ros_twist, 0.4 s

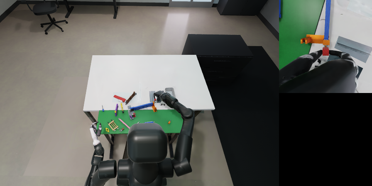R 593 -150 106, -6 14 -99, 95 30 -2, 13, tips 3 95 165, 2 129 184, -10 96 122, -27 101 119, -48 106 117. L 360 341 168, 82 -53 21, 42 82 40, 14, tips -4 106 162, -3 142 170, 7 110 114, 24 113 115, 42 111 114. Camera -88 40 1249, 56 -3 -83, -4 -100 1

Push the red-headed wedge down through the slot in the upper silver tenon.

right_twist: {linear: {x: 0.000, y: -0.004, z: -0.004}, angular: {x: -0.03, y: -0.01, z: -0.02}}
right_gripper: {position: 0.000}
right_thumb: {thumb_x: 0.000, thumb_y: 0.000, thumb_z: 0.000}
right_index: {index_x: 0.000, index_y: 0.000, index_z: 0.000}
right_middle: {middle_x: 0.000, middle_y: 0.000, middle_z: 0.000}
right_ring: {ring_x: 0.000, ring_y: 0.000, ring_z: 0.000}
right_little: {little_x: 0.000, little_y: 0.000, little_z: 0.000}
left_twist: {linear: {x: 0.000, y: 0.000, z: 0.000}, angular: {x: 0.00, y: 0.00, z: 0.00}}
left_gripper: {position: 0.020}
left_thumb: {thumb_x: 0.000, thumb_y: 0.000, thumb_z: 0.000}
left_index: {index_x: 0.000, index_y: 0.000, index_z: 0.000}
left_middle: {middle_x: 0.000, middle_y: 0.000, middle_z: 0.000}
left_ring: {ring_x: 0.000, ring_y: 0.000, ring_z: 0.000}
left_little: {little_x: 0.000, little_y: 0.000, little_z: 0.000}
